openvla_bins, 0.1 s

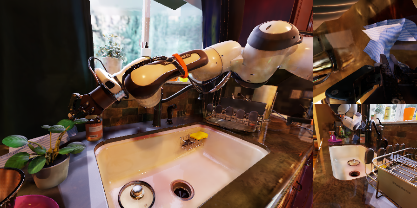R -296 62 423, -78 62 -13, 57 78 26, 9. Camera 281, 7 -98 -20

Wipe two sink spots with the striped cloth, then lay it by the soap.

128 132 129 129 128 128 2
